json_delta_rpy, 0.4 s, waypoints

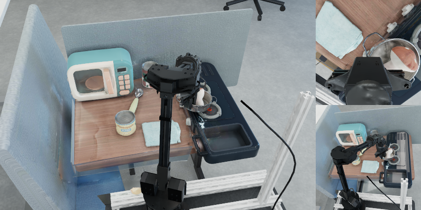R 303 -146 95, -3 1 -100, 66 -75 -3, 8. Camera -401 85 763, 73 -13 -67, -18 -98 0

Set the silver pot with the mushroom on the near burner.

{"arm": {"position": {"x": -20.3, "y": -34.8, "z": 6.1}, "rotation": {"roll": -0.5, "pitch": -0.9, "yaw": 7.7}, "grip": 0.00}}
